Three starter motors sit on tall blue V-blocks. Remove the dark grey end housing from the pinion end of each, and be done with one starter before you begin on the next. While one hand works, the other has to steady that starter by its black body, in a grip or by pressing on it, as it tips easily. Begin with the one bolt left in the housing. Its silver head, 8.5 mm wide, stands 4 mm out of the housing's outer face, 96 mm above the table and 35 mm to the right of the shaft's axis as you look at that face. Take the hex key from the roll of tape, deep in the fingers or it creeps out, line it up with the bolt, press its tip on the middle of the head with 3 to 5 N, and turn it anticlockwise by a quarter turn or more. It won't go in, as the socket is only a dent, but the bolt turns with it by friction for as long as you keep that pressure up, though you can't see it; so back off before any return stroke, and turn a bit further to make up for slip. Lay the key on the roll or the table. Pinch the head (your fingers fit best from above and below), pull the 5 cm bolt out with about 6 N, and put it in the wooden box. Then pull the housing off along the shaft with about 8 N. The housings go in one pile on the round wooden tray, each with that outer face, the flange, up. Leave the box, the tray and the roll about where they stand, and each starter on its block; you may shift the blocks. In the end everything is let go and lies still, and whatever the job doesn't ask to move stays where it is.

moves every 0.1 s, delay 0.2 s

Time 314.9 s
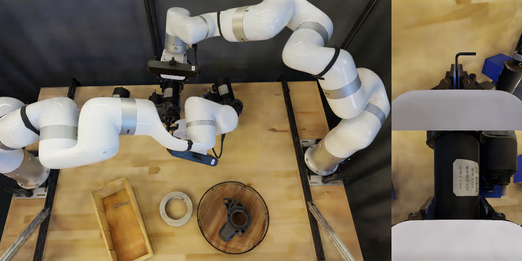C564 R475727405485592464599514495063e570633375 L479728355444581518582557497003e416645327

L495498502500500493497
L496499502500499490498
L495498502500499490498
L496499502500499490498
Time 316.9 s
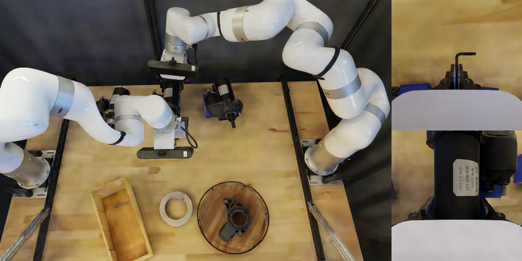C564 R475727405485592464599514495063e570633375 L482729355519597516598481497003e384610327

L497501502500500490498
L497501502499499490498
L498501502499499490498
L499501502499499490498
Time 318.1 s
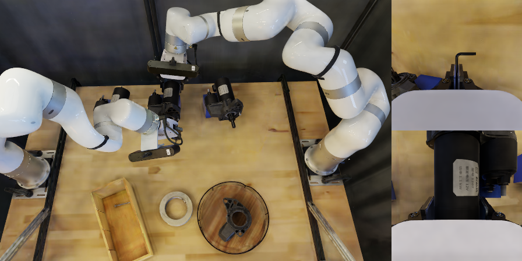C564 R475727405485592464599514495063e570633375 L482729355544588515590456497003e381608328

L500499502
L500499502
L500499502
L500499502
L500499502
L500499502
L500499502
L500499502
L500499502
L500499493500499501498
L500499484499498502498
L503500475495496509498
L506501469491493516498
L514497452493490518498
L515499441496487521498
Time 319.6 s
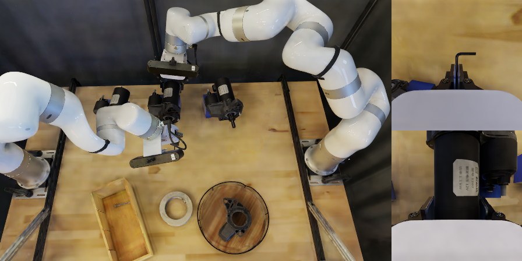C564 R475727405485592464599514495063e570633375 L482730343525596510596474511003e384610324

L516499447502488517498
L516499455506490512498
L510501466504494509498
L509500478503496505498
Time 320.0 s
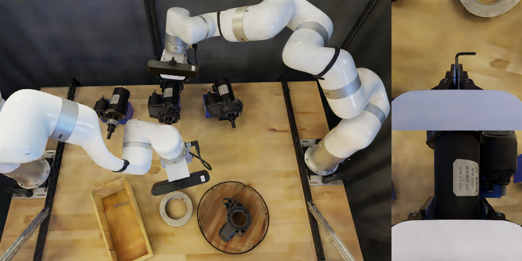C564 R475727405485592464599514495063e570633375 L485730324499599514596497528003e391615318

L505500490502498502498
L502500494
hold
hold
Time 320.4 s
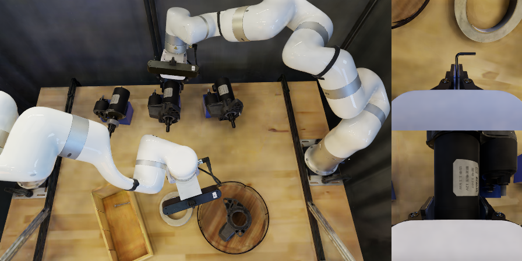C564 R475727405485592464599514495063e570633375 L488730319495598517595500531003e396619314

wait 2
L498502490
L496503481
L493506467
L491507459
L489509456
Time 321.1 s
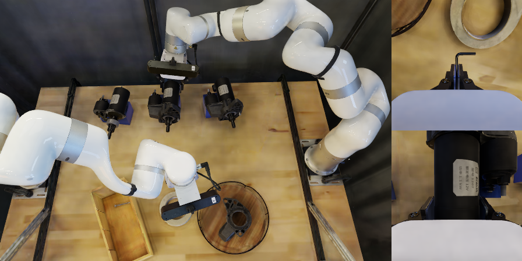C564 R475727405485592464599514495063e570633375 L486731312495598517595500532003e395619312

L489510458
L492514469
L495516478499500500498
L497519490
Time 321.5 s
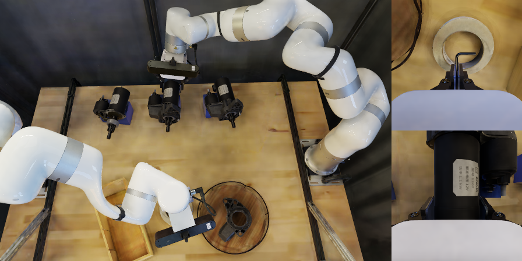C564 R475727405485592464599514495063e570633375 L483735294495599516595500531003e395621308

L497522495
L497522498
L497520499
L499512500500500501514
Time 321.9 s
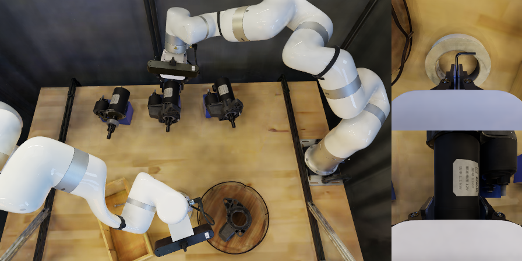C564 R475727405485592464599514495063e570633375 L482743292495599516595500531003e397623306

L498505501500500501513
L500501499500500500510
L500500499
hold
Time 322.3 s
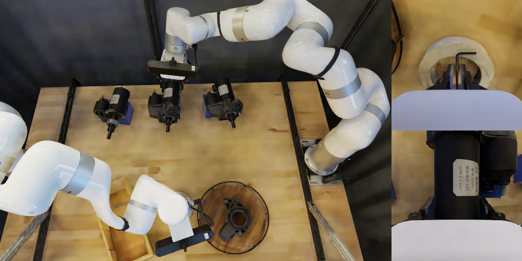C564 R475727405485592464599514495063e570633375 L482746292494599516595500532014e399625305

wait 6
L500491500
L500483500
L502478510499501501500
L502478521498503503500
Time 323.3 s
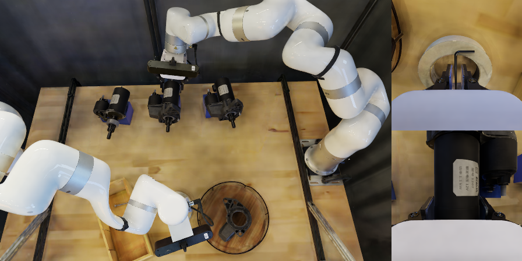C564 R475727405485592464599514495063e570633375 L481743292494599516595501532014e398624307

L502483540496504506500
L502487551495505508500
L502488559495505509500
L502488558494506509500
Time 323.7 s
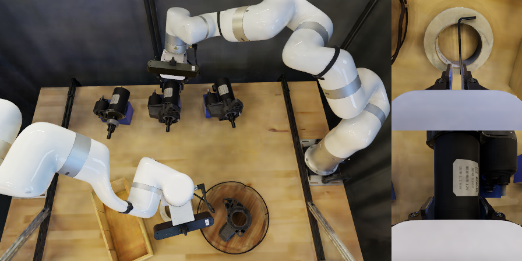C564 R475727405485592464599514495063e570633375 L481736308485598512596512524014e398622313

L503489558494506509500
L503489560495506510500
L503490559495506509500
L504490560495506509500
